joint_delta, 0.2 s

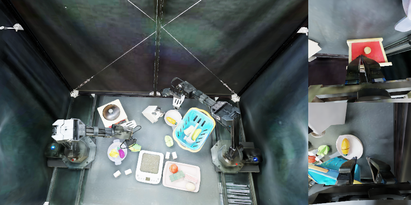R joints -51 28 -8 12 78 -33, 307 -156 73, -24 4 -97, 91 -34 -24, 30. L joints 11 7 31 38 70 52, 185 214 81, 52 32 -79, -49 87 3, 0. Camera -213 14 1235, 43 -1 -90, 2 -100 2

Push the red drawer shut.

R498493500508489493499 L479485481484543505500
